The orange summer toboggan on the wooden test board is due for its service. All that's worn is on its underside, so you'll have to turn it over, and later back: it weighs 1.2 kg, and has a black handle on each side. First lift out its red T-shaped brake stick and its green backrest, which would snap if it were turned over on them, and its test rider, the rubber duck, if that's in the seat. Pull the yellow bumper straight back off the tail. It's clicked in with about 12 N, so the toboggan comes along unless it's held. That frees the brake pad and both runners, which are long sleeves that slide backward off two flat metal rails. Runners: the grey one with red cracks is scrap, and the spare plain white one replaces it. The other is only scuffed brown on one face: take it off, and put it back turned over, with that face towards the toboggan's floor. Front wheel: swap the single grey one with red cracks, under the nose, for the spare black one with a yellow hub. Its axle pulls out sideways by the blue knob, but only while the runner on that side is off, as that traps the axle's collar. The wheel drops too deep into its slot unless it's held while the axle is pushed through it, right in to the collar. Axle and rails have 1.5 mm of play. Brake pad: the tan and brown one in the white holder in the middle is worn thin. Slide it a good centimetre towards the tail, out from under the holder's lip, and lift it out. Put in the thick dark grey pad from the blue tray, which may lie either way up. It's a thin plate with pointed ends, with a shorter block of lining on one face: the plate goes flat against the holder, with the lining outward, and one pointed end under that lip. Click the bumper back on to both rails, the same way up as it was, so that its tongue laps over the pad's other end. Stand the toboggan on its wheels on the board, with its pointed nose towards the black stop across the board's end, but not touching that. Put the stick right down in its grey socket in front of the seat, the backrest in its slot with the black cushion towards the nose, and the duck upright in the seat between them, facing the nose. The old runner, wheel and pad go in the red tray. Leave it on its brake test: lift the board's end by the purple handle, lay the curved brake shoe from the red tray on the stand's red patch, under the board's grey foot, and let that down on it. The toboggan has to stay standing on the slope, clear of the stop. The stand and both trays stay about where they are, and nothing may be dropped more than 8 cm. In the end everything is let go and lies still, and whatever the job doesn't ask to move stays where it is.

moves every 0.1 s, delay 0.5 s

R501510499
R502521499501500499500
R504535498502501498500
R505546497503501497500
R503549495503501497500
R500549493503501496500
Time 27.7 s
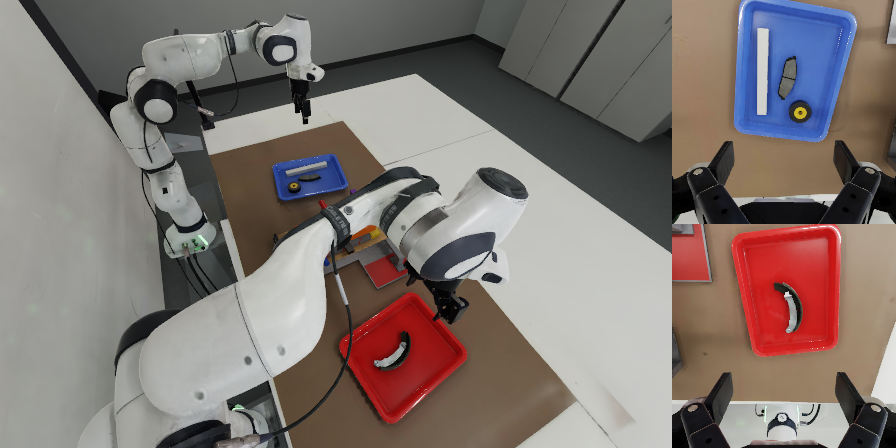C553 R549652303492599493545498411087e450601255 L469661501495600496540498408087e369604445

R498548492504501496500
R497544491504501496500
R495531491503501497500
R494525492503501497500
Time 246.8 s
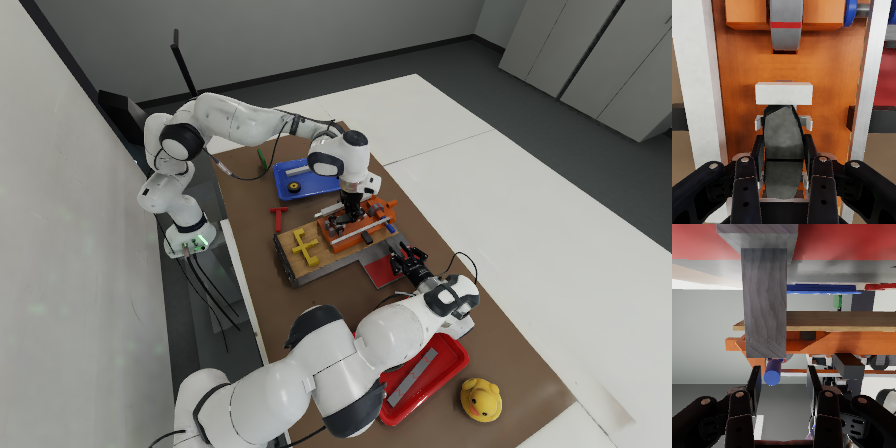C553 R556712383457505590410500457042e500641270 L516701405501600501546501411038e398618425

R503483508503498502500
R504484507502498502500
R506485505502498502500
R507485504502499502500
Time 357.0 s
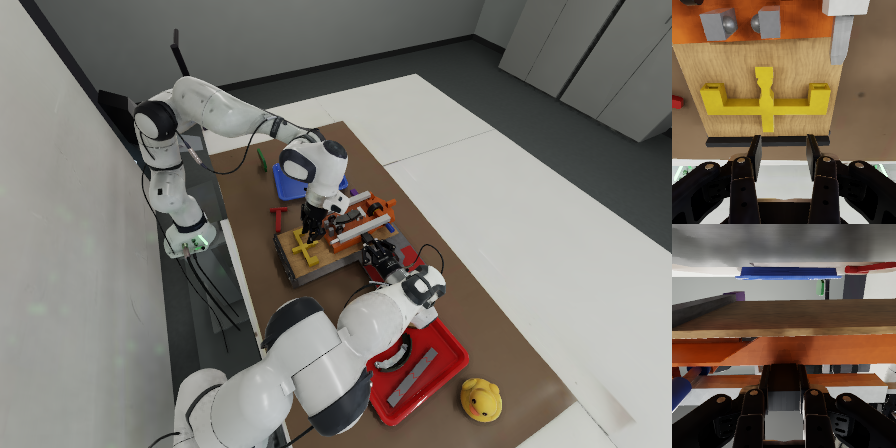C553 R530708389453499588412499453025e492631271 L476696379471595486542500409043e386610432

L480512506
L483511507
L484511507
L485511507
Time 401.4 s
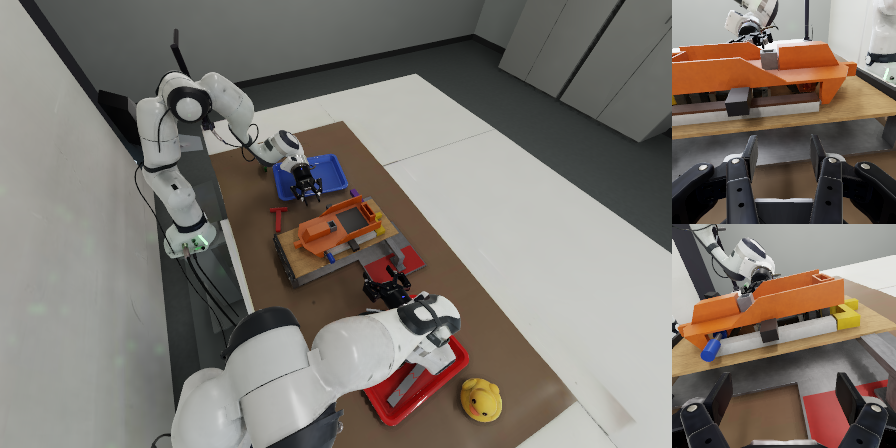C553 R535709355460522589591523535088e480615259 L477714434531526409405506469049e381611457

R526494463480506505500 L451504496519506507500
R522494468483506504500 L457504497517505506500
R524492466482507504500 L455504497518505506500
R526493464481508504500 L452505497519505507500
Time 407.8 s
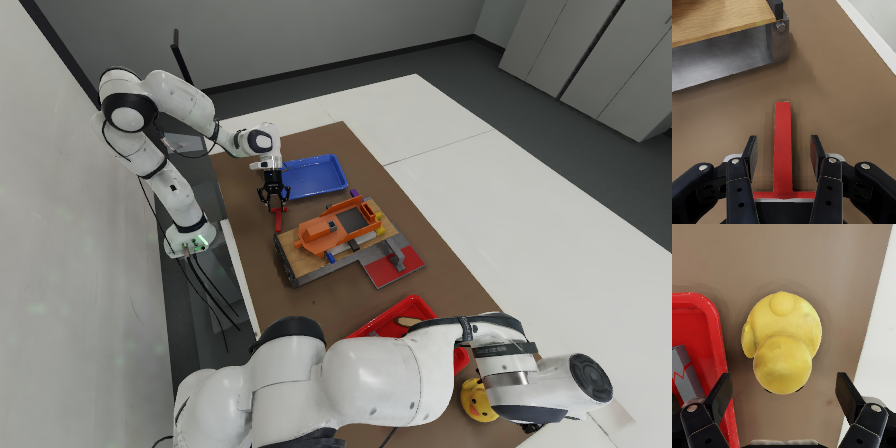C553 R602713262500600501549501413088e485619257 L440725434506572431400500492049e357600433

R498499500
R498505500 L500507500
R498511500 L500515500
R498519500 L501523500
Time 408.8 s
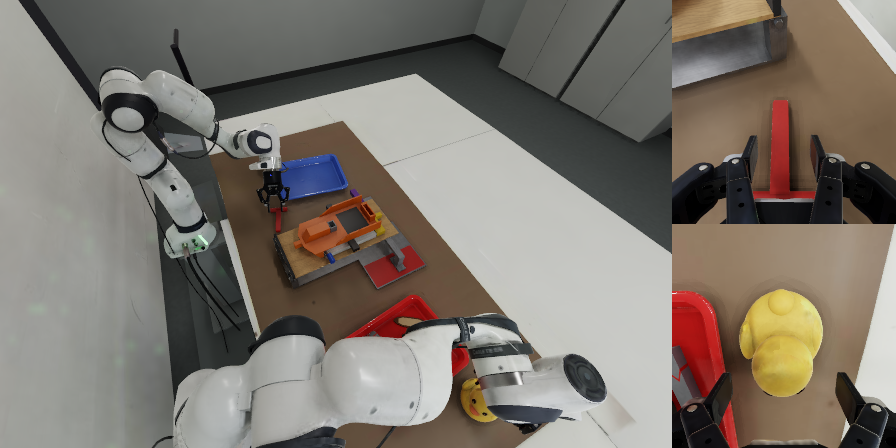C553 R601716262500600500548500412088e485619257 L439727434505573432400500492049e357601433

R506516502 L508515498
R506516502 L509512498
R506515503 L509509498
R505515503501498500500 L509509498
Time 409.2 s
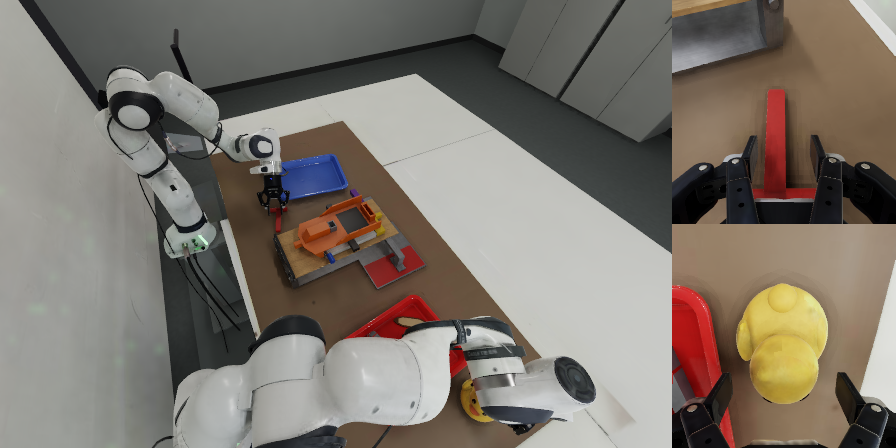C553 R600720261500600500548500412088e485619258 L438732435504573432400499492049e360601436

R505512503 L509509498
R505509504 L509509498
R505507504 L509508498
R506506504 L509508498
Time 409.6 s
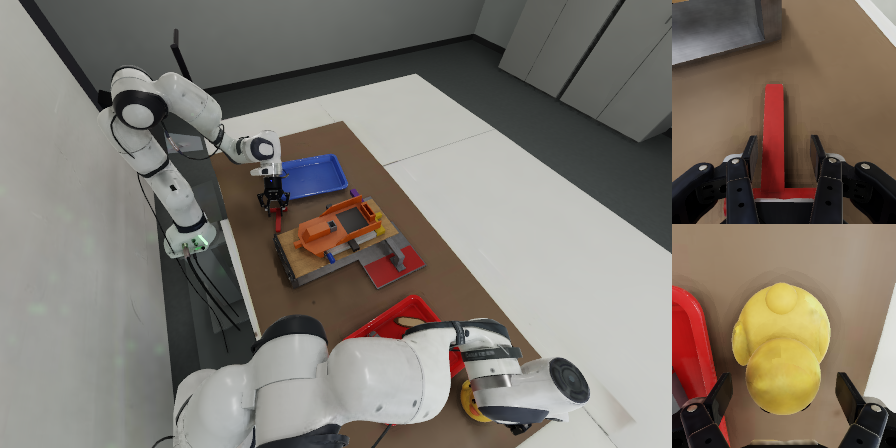C553 R600723261500600499548500412088e486620258 L438735435504573432400499493049e362601437

R506506503 L508508498
R506506503 L508506498
R505506503 L508505499
R505506503 L508505499
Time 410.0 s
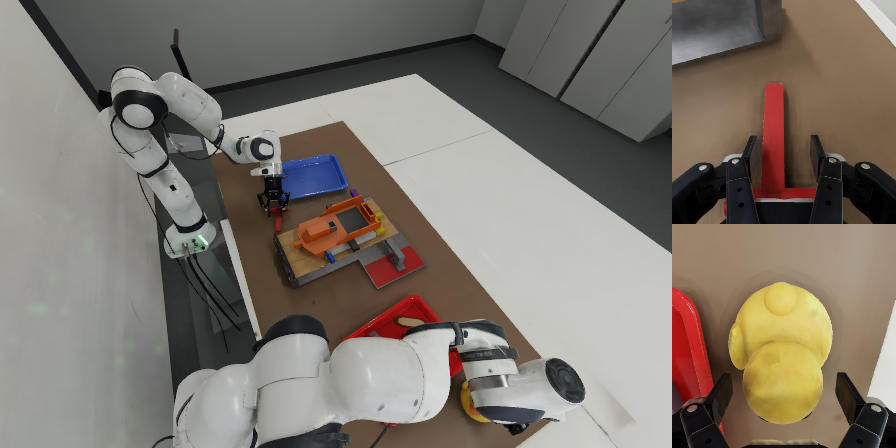C553 R600725261500600499548499412088e486620258 L438735435504573432400499493049e362601437

R505505503 L508505499
R505504503 L508505499
R505503503 L508505499
R505503503 L508505499
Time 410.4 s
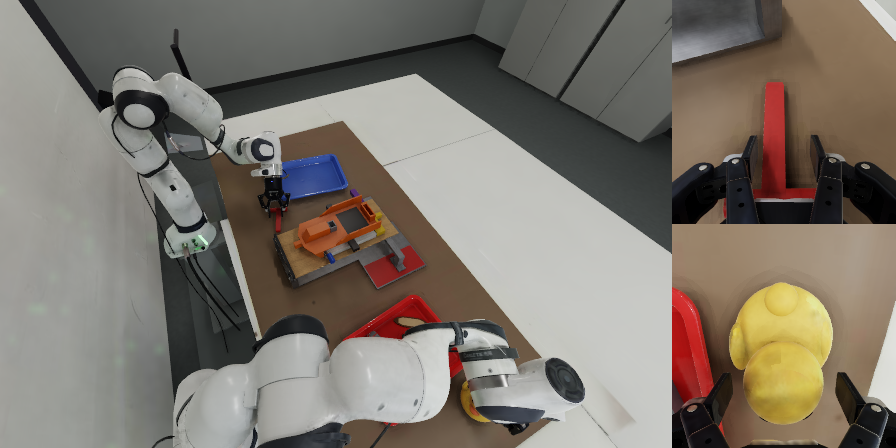C553 R600725261500600499548499412088e486620258 L438736435504573432400499493049e363601438

R505503503 L507504499
R505503502 L506503499
R505502501 L505501499
R505501500 L504499500
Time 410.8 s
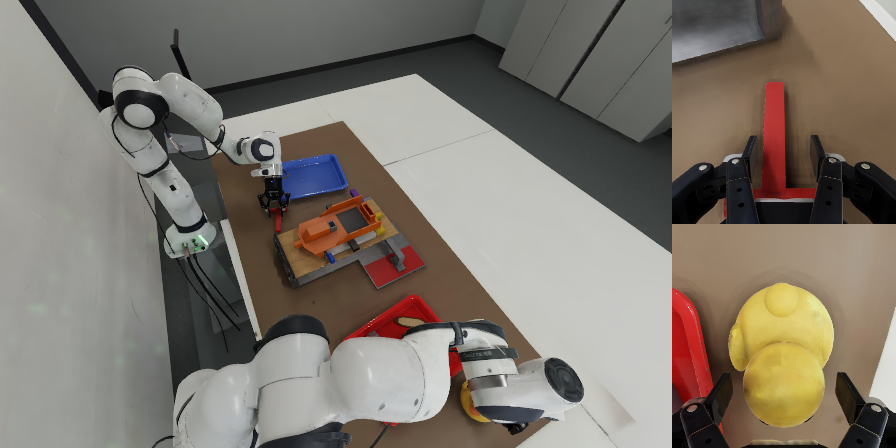C553 R600725261500600499548499412088e487620258 L438736435504573432400499493049e363601438

R505500500 L504498500
R504499501 L503498500
R502499502 L503498500
R500499503 L503498500
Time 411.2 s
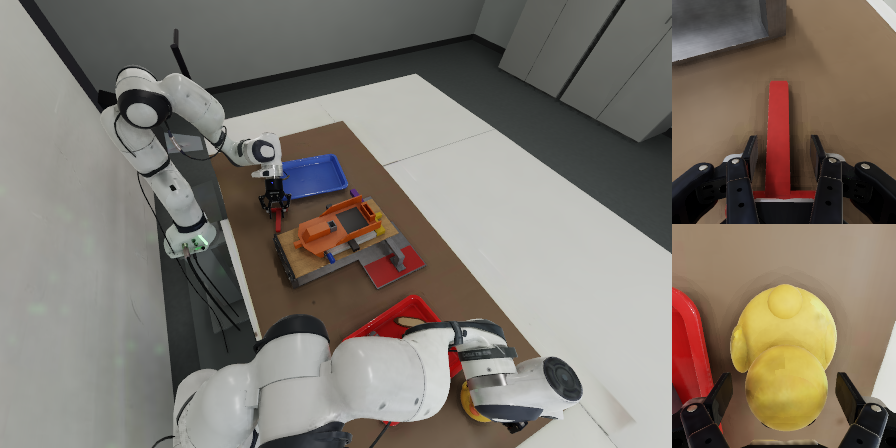C553 R600726262500600499549499413088e487621258 L439737434505572431400500492049e364602439

R499499503 L503498500
R498499503 L503498500
R498499502 L502499500
R498499501
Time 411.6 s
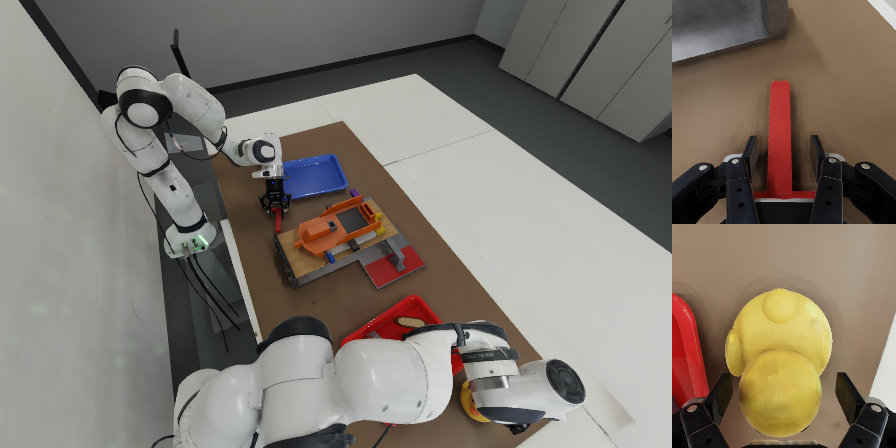C553 R601726261500600500550500413088e488621258 L440737434505572431400500492049e364602439

R498499500
R498499500
R498499500
R498499500
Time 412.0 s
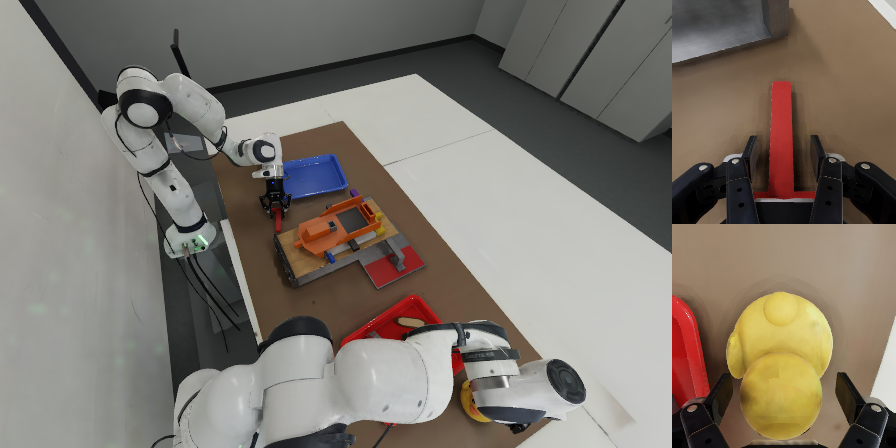C553 R602726262500600500550500413088e488622258 L440737434506572431400500492049e364602439

R498499500500500501460 L500500500500500500460
R498499500500500500460 L500500500500500500460
R499499500500500500460 L500500500500500500460
R499500500500500500460 L500500500500500500468
R499500499500500500460 L500500500500500500480
R499501499500500500460 L500500500500500500480
R499501499500500500460 L500500500500500500480
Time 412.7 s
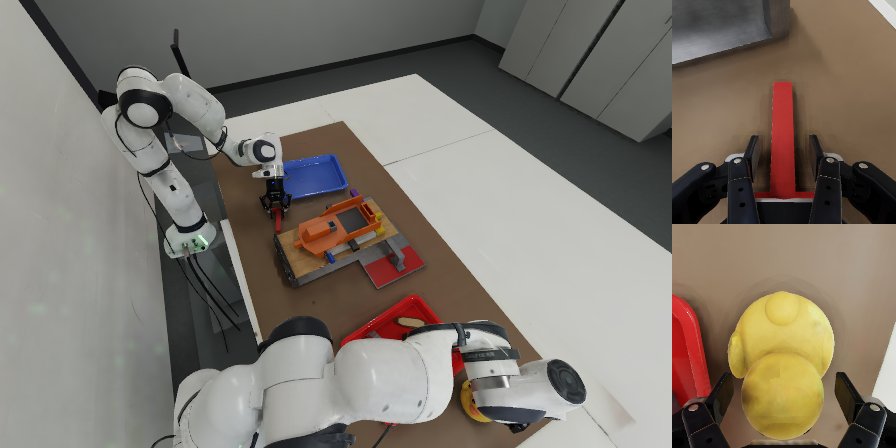C553 R601726262500600500550500413079e488622258 L440737434506572431400500492039e365602439

hold
hold
hold
hold
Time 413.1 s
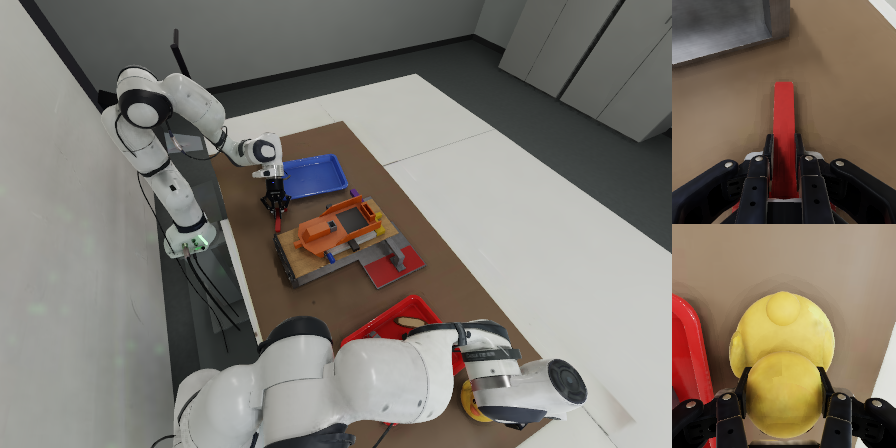C553 R602726262500600501550501413056e488622258 L440737434506572431400500492020e364602439

R499491499 L500489500
R499480499 L500478500
R499468499 L499464500504502499490
R498456499 L497450501509503499490
R492458504 L494442502516506499490
R487464509499502500490 L489437502523508500490
R487477507 L487452501520506501490
R479486517498502500490 L485457501519506500490
R471492524497503500490 L484463504518507500490
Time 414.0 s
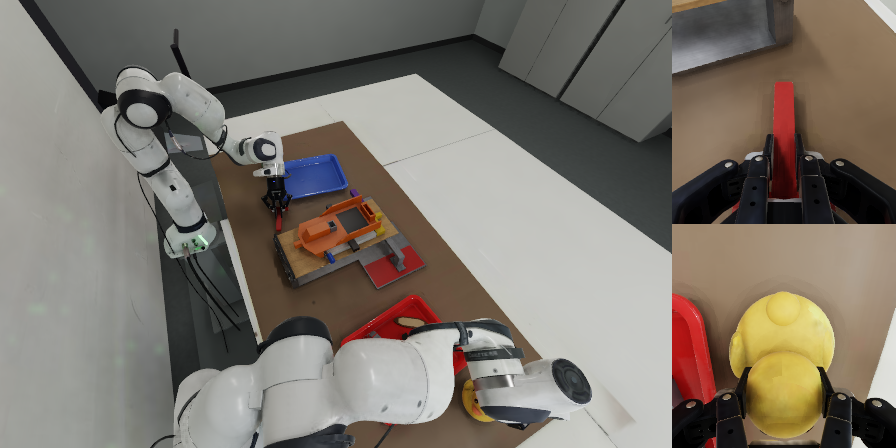C553 R602721263500600501550501413056e487621258 L443732434507572431400503493020e361601436

R466495528497504500490 L483468506517507501490
R460494531497504499490 L485467505518508500490
R458492531497504498490 L488466504518508500490
R457491530497504498490 L489465503518508500490
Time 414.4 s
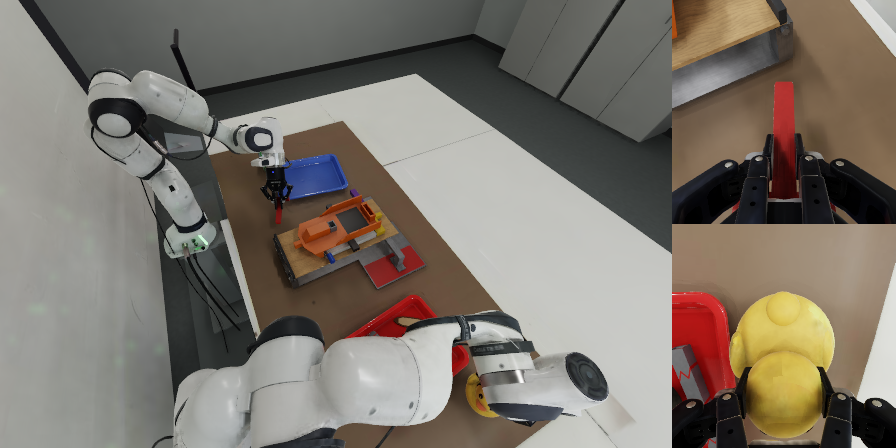C553 R601713265500600503550502414056e484618257 L444719434504581442400506501020e351600427

R456491530497504497490 L494467501518509499490
R457492530497504497490 L498470499518509498490
R458492530497504497490 L500473498517509498490
R458493530497504497490 L505477495517509498490
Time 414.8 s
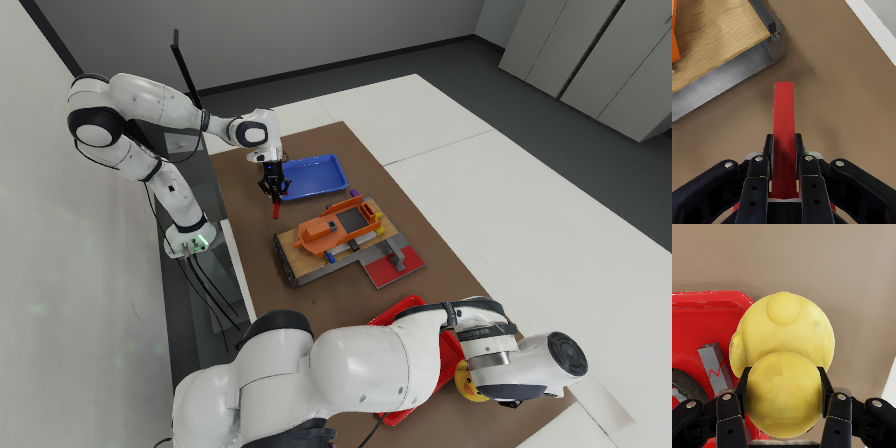C553 R595713274498600503549504413056e480616259 L444710434502589454401508511020e342601420

R459493530497504497490 L509480494517510498490
R460493529497504496490 L513482494517510497490
R460493529497504496490 L518482492519511496490
R460493529497504496490 L523481491520512495490
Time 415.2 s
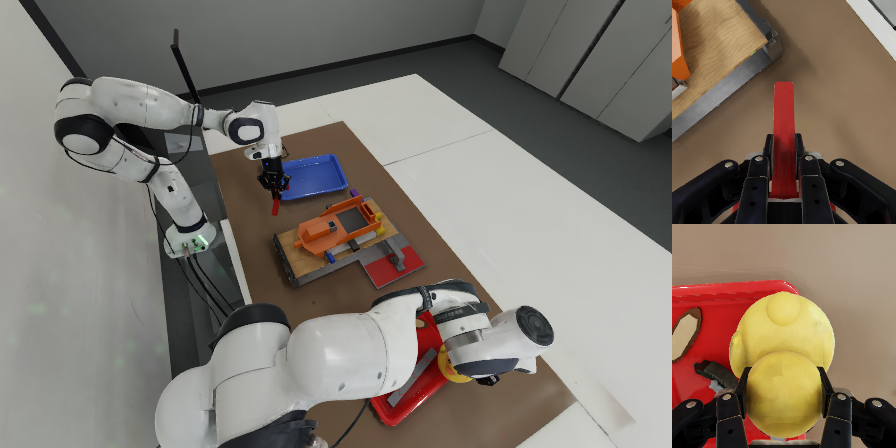C553 R584711285498600503547504412056e473611260 L446702432502594466403510523020e337603415

R468494519497503496490 L518484495516509496490
R474495514497503496490 L522483493516510495490
R478496510498503496490 L526483493516512493490
R485497504498503496490 L531482490518514492490
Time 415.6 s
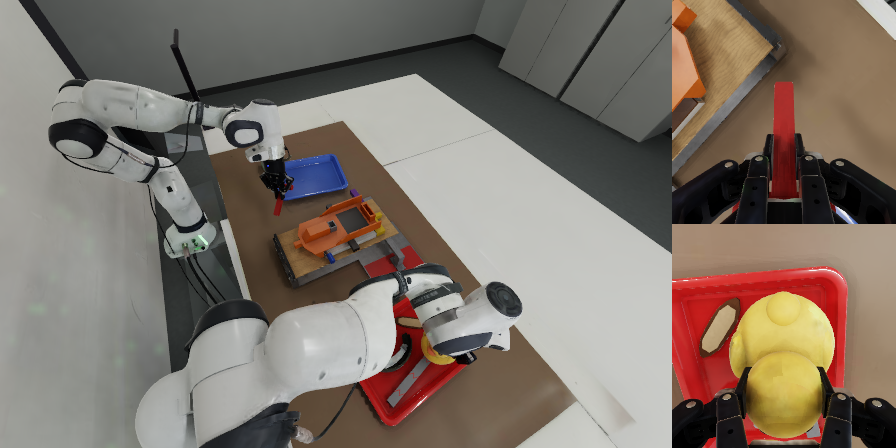C553 R573709298497600503545504411056e466608260 L451696426503598479408511538020e335604413

R489497500498502496490 L535481486518516492490
R493498496497502496490 L536480485518516491490
R494498495497502496490 L538480485518516490490
R495498495497502496490 L538480486518516488490
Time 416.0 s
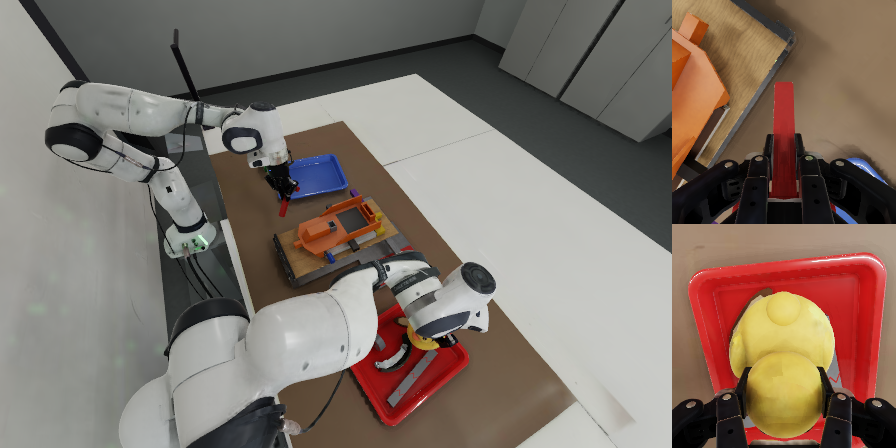C553 R566708305497600502544503410056e462606260 L457692422508599491414511550020e335604412

R495497496498502496490 L538480486518516487490
R495497496498502496490 L538479486518515487490
R495497496498502496490 L538479486519514487490
R495497496498502496490 L539478487518512485490
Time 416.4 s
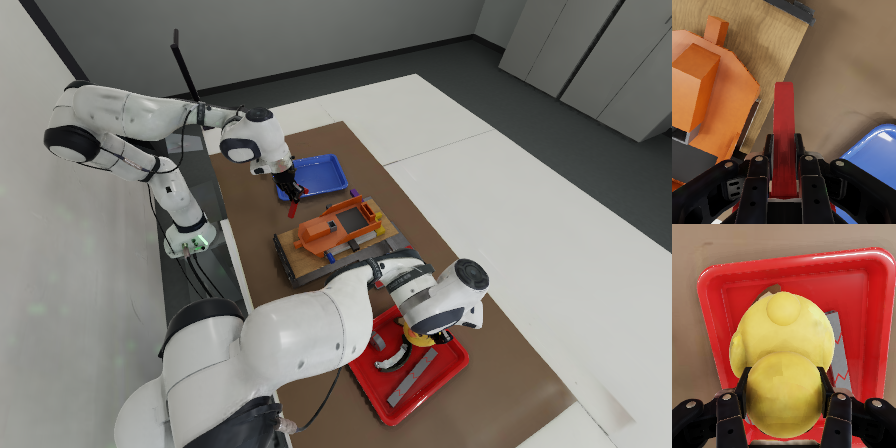C553 R564708307497600503543504410056e461605260 L467687415518598504425511566020e337604411

R495497496498502496490 L540478488518510483490
R494497496498501497490 L539479490517508482490
R494498497 L534481493516506484490
R497499498 L528484496513504487490
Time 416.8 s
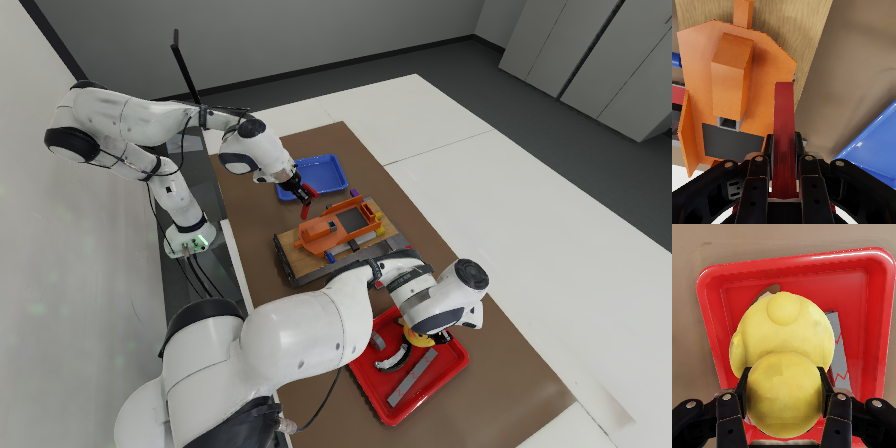C553 R564708307497600502543503410056e461605260 L479682407533593515440509580020e339604411

L523491500512502489490
L520496503510501490490
R502501499 L517500505509500491490
R502501499 L511503508507499494490
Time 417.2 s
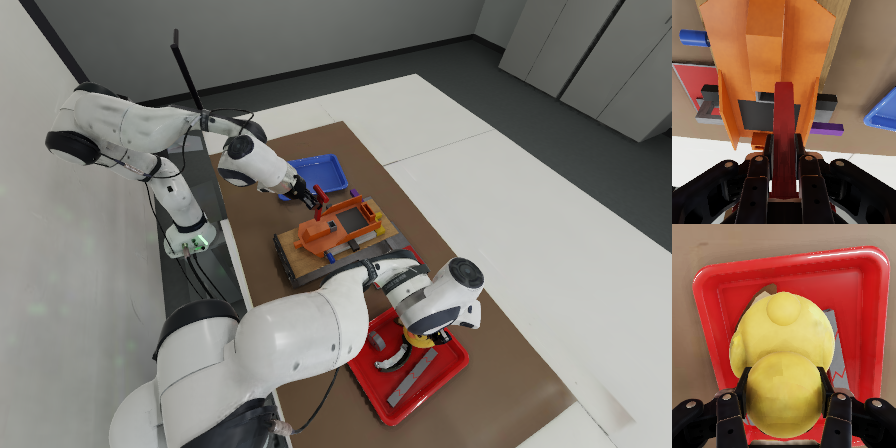C553 R563708306500600501542501409056e459605259 L490676399551583522453505588020e341604408

R502501500 L506506510506498496490
L503507512505497497490
L502508513504497498490
L501509514504497498490
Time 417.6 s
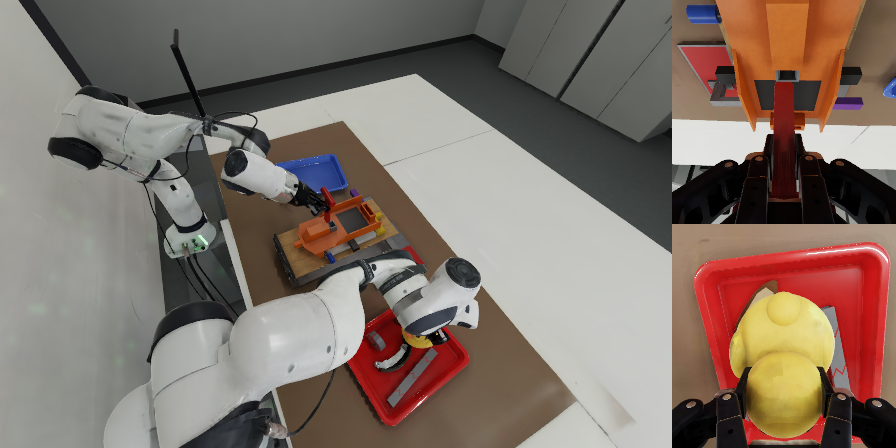C553 R563707306500600501542501409056e458604259 L497674394562574526460502591020e344605405

L501509514504497498490
L501507513503497498490
L500505513503497498490
L500503513503497498490
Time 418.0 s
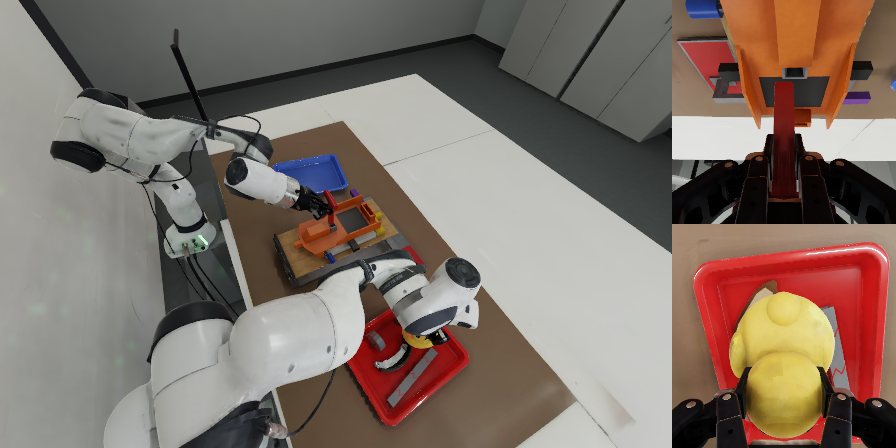C553 R563707306500600501542501409056e458604259 L498676394564573526460502592020e345606403

L500502513503498498490
L500502513504498498490
L500502513504498498490
L500502514504497499490
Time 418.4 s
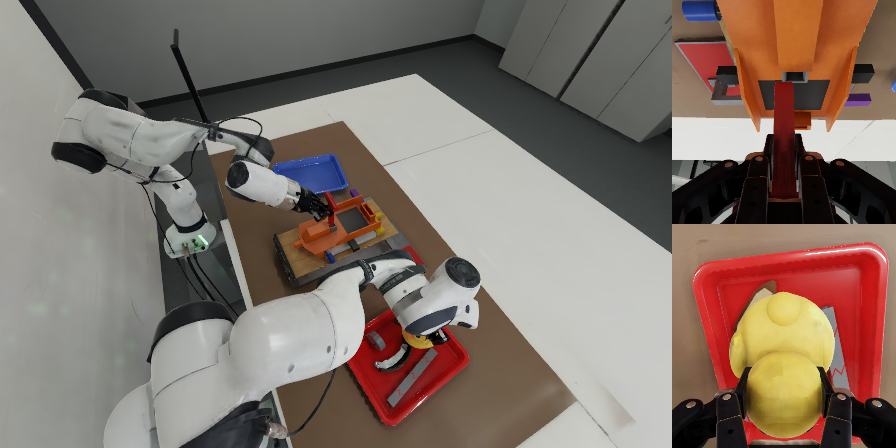C553 R563707306501600501542500409056e458604259 L498678394564572527460502592020e346606403

L500502514503497499490
L500502514503497499490
L500502514503497499490
L500502514503497499490
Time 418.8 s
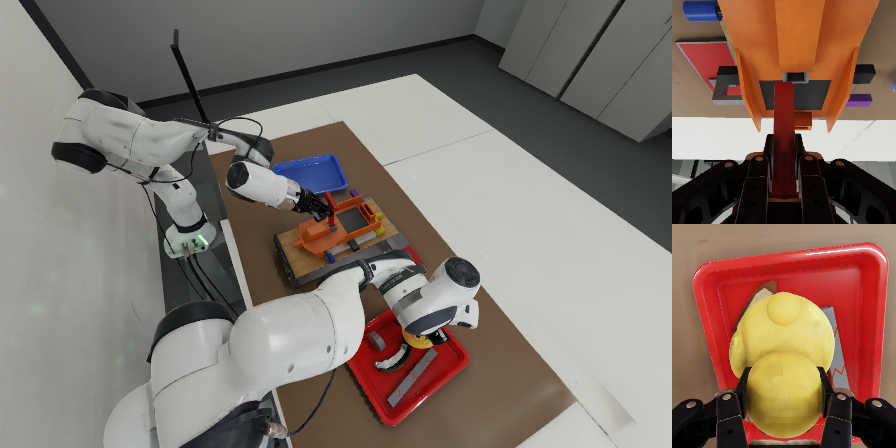C553 R563707306501600501542500409056e458604259 L499678393564572526460502592020e346606403

L500502513503497499490
L499502512503497499490
L499501508502498499490
L499500505
L499500504
L499500504
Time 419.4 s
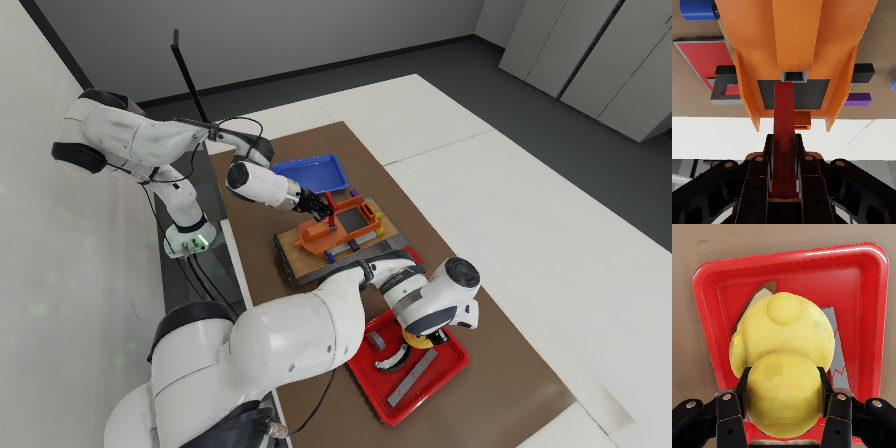C553 R563708306501600500542500409056e458604259 L499678394564572527460501592020e346606403

L499500504
L499500504
L499500504
L499500504
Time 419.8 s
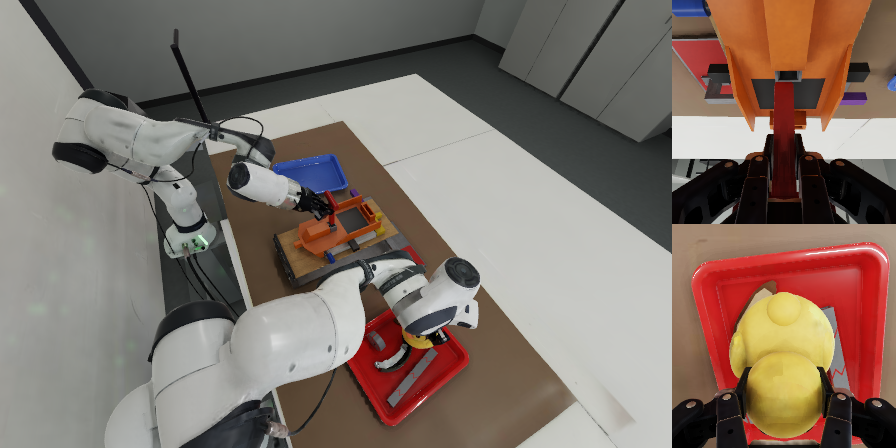C553 R563708306501600500542500409056e458604259 L499678396564571529459501591020e346606403

L499499503
L499498502
L500498502
L500498502
L500498501
L499498501
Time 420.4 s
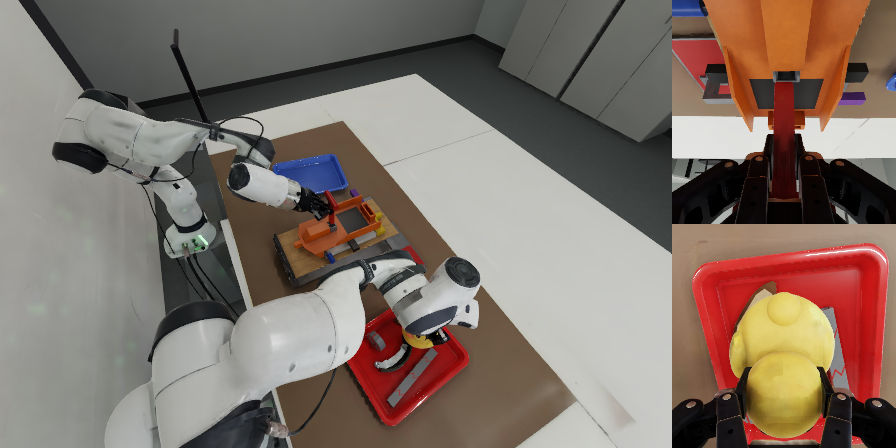C553 R563708306501600501542500409056e458604259 L499679396564571529458500591020e346606403

L499498501
L499498501
L499498501
L499498501
L499498500
L499503501
L499508501
L500513501
L500516500
L500512500
L501511500
L501509500
L501510500
L500508499
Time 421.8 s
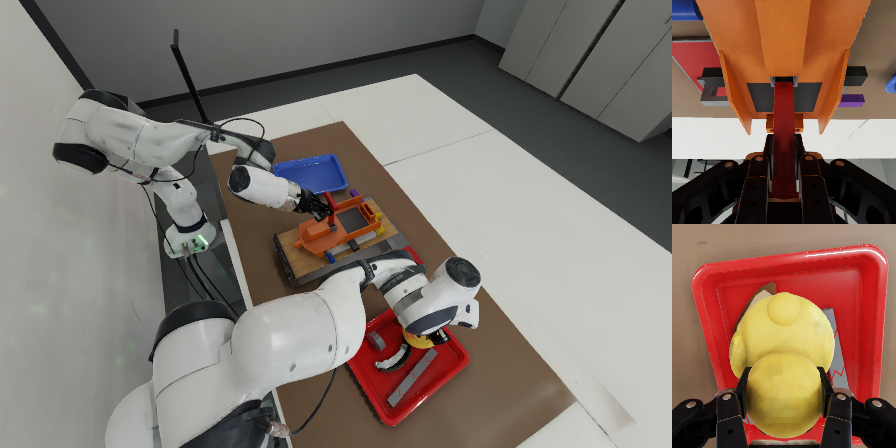C553 R563708306501600500542500409056e459604259 L498681397564571530458500591020e347606402

L500508499
L500508499
L500509499
L500508499
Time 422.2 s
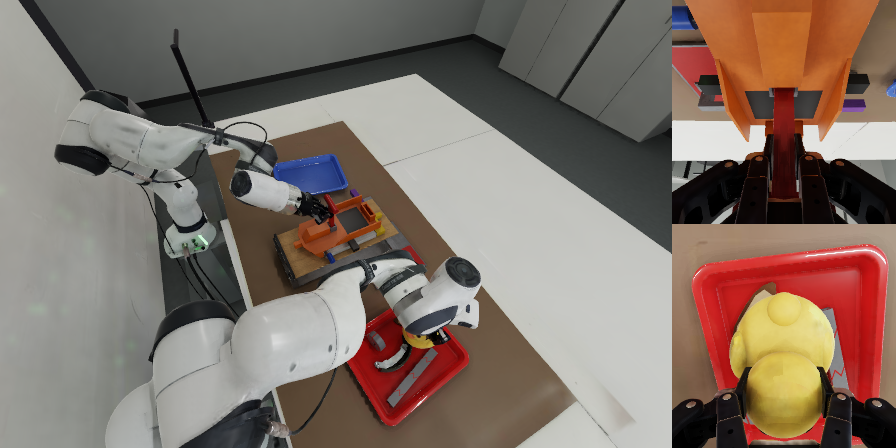C553 R563708306501600500542500409056e459604259 L499685397564571530458500591020e348607402

L500506499
L500503499
L500502499
L500502499
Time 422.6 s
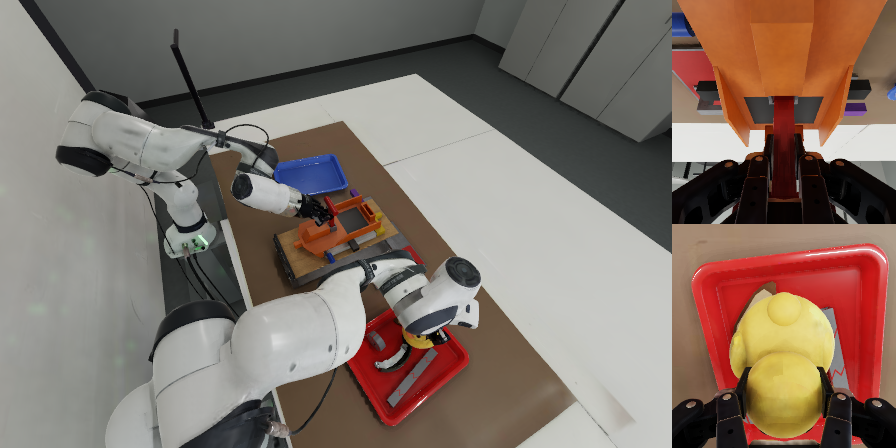C553 R563708306501600500542500409056e459604259 L498687397564571530458500591020e349607401

L500502499
L500502499
L500502499
L500502499
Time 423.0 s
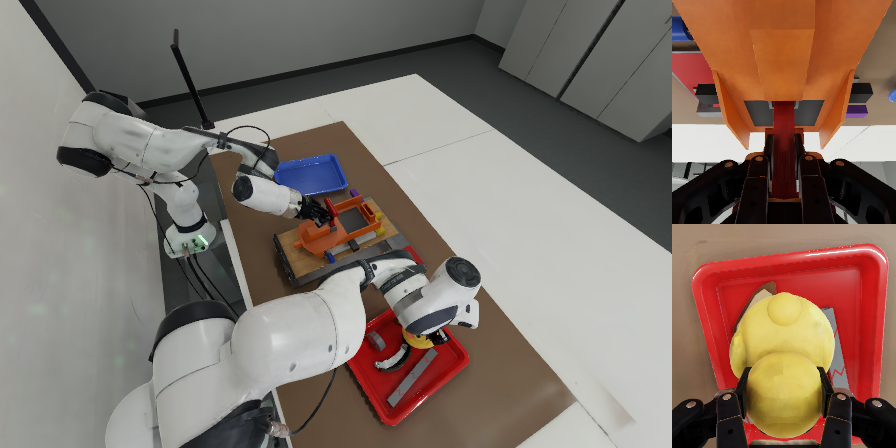C553 R563708306501600500542500409056e459604259 L499688397564570530458500591020e349607401

L500502500
L499502500
L499502500
L499502500
L499502500
R495496510 L499501500
R490491520 L499500500
R484487532 L499500500500500500532
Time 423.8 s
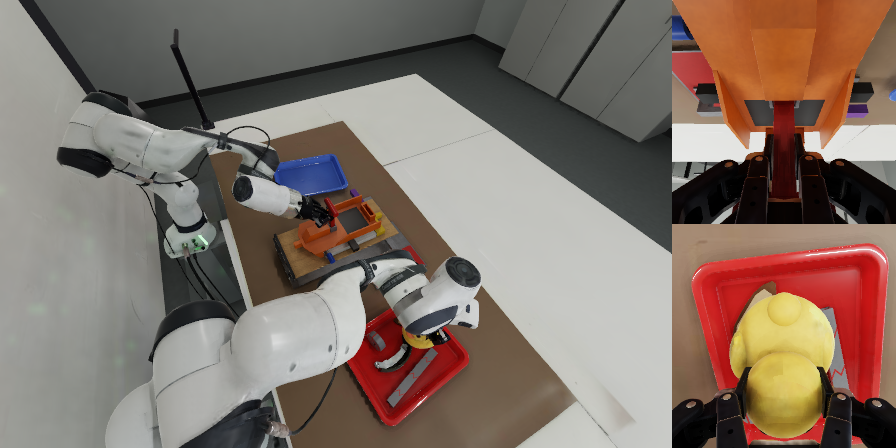C553 R563708306501600500542500409056e458604259 L499688397565570530458500591020e349607400

R480483539 L499500500500500500532
R477481542 L499500500500500500532
R482485530 L499499500500500500522
R483485528 L500497501500500500509
R482484528 L501496501
R480482534 L501496501
R482484529 L501496501
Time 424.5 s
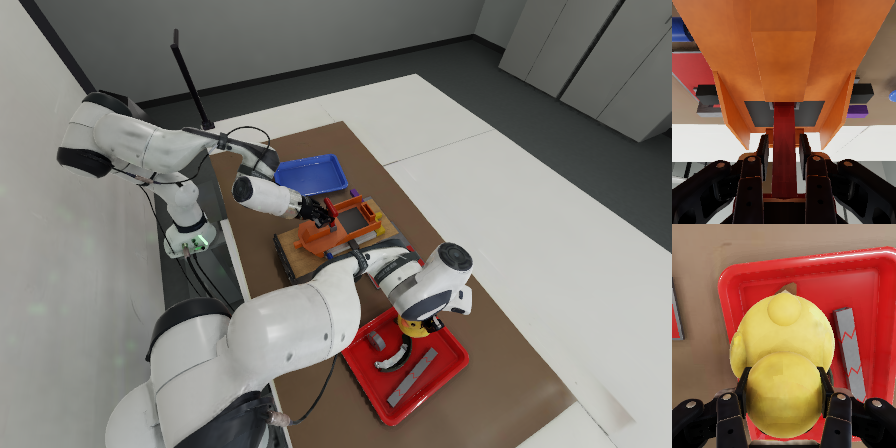C553 R559705315500600500542500409056e458604260 L499689397564570530458500591036e349607400

R481484531 L501496501
R481484532 L501496501
R480482535 L501496501
R484486529 L501496501
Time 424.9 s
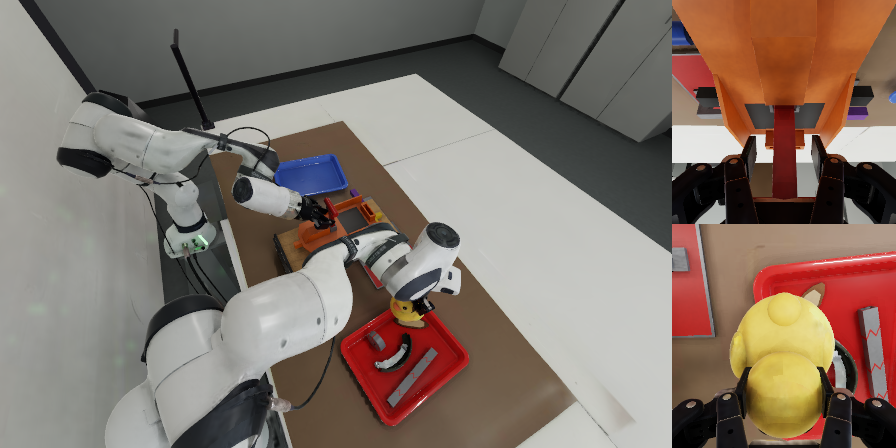C553 R554700326500600501542501409056e457604262 L498689397564571530458500591052e349607400

R485486531 L501496501
R485487533 L500496500
R484486538 L500497499
R487489533 L500498498
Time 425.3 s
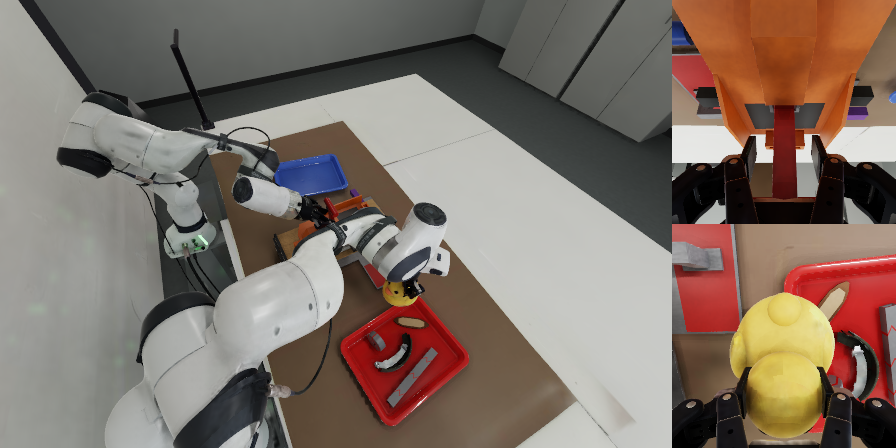C553 R549696335500600501542501409056e456604263 L498689397564571530458500591052e349607400

R487490535 L494494496
R487490537 L489489494
R486488541 L485485492
R489490534 L484488493
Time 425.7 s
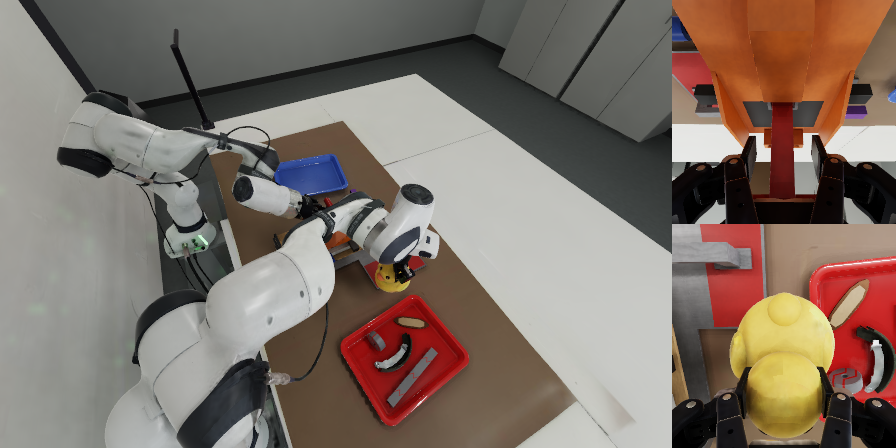C553 R543691344500600501542501409056e455604265 L499689397564570530457500591052e349607400

R488489536 L481488493
R487489537 L477487495
R485487541 L474485496
R488489535 L476489497
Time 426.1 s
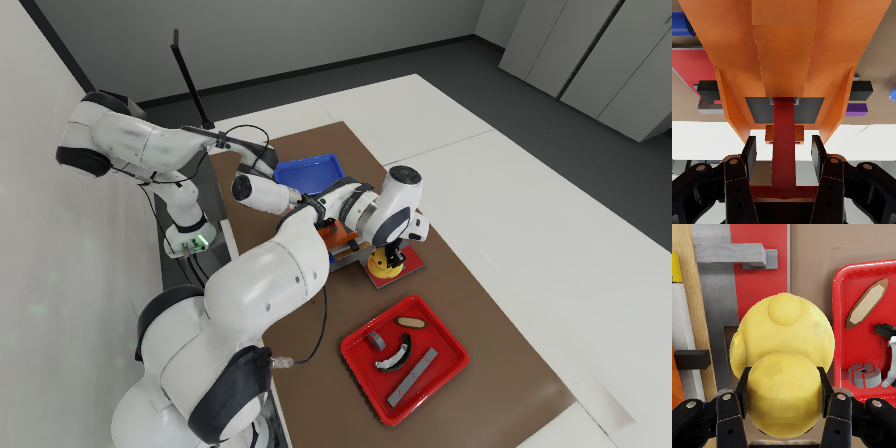C553 R538687354500600501542501409056e455605268 L498686397565570530458501591052e348607401

R488489537 L473496505499498501490
R488489539 L470503512496496502490
R486487543 L467508518493495502491
R489490537 L471509517494496502500
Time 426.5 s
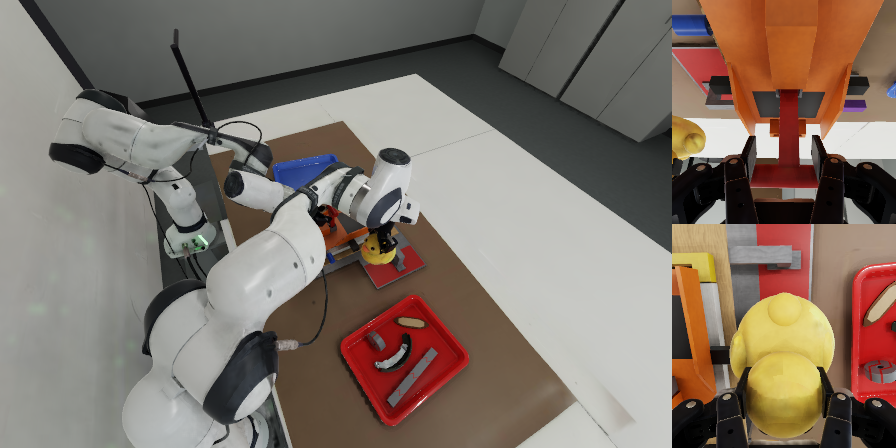C553 R534683364500600501542500409056e456607272 L495682394565570529458501591052e344606403

R488489539 L466511520493495503500
R488489540 L462513523491494503500
R485487544 L456515528488493503500
R489489537 L462514524491494502500
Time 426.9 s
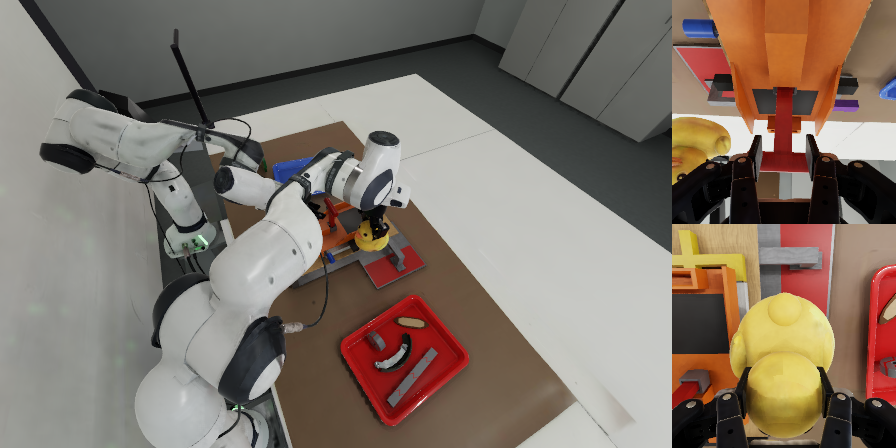C553 R529679374500600500542500409056e457610277 L490678394565571529456504590042e338606403

R489490537 L460514524490494502500
R490490537 L458515524490493502500
R489489539 L455516527488492503500
R492492533 L461515522490494503500
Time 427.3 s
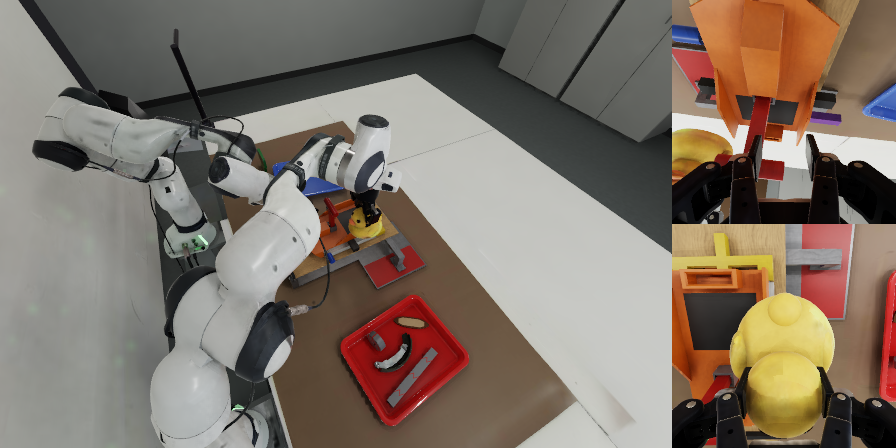C553 R523675385501600500542500409056e459614284 L482680402561575526449512585042e330607407

R494498530 L459515523490494503500
R496503526 L458515524490493504500
R496506524 L454517527488492504500
R497505519 L461514521491494504500
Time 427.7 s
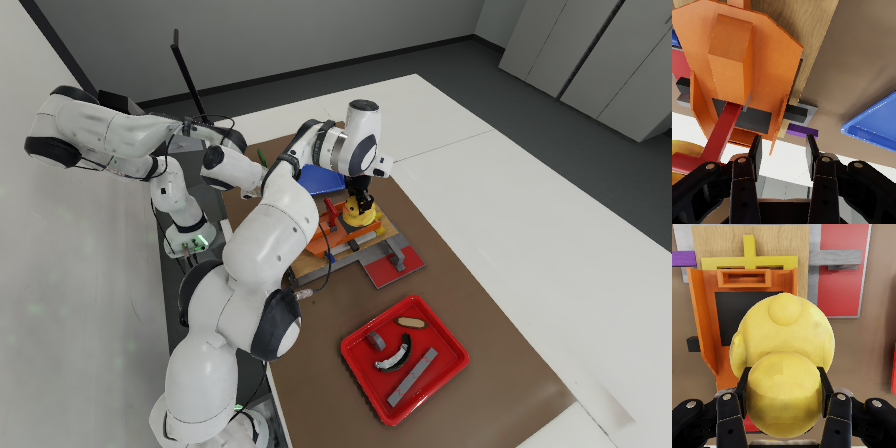C553 R519672393501600499542499409056e461618290 L474682408559578523442520579042e323607410

R499509515 L460513523490494504500
R500513510 L460513524490494504500
R501516507 L457513528488492505500
R501513506 L464512521490495504500
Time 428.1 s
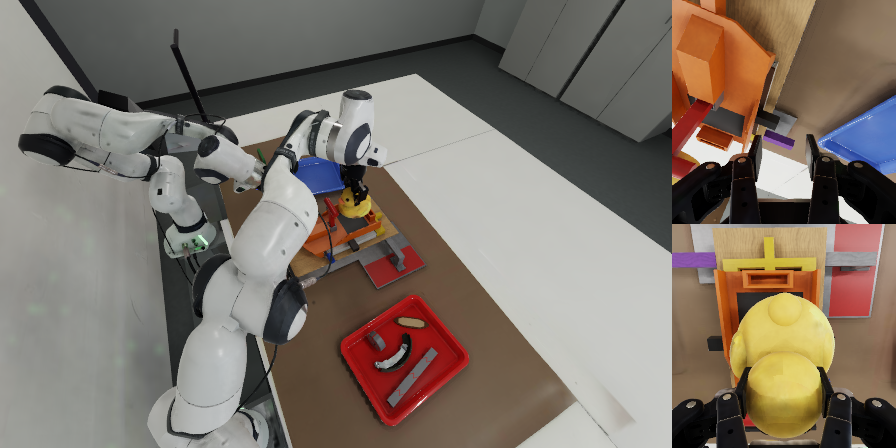C553 R516670400501600499542499409056e462624297 L466685417555581520435527571042e315609414

R501510506 L464511522490495504500
R500507505 L464511523489494504500
R500505505 L462511528488492504500
R500505504 L468509520490495503500
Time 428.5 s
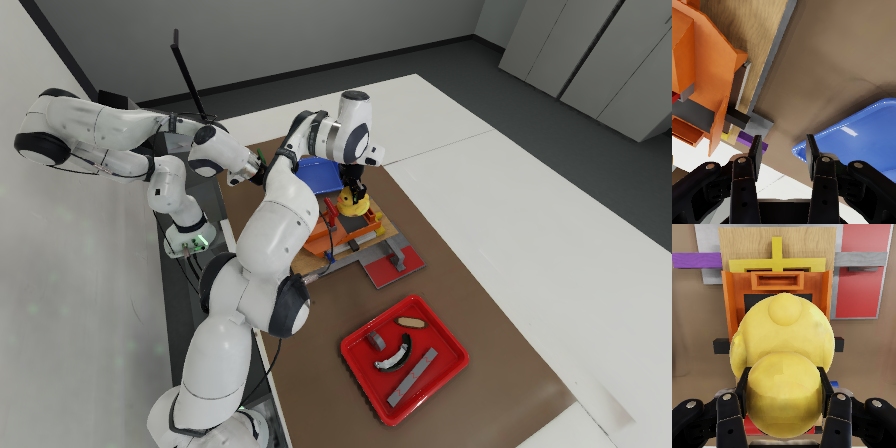C553 R515673403501600499542498409056e463628300 L456687427551585516427532560042e307613418

R500505504 L469508522490494503500
R500504504 L469507526490493504500
R500504504 L467507532489492505500
R500504504 L472506526491494504500
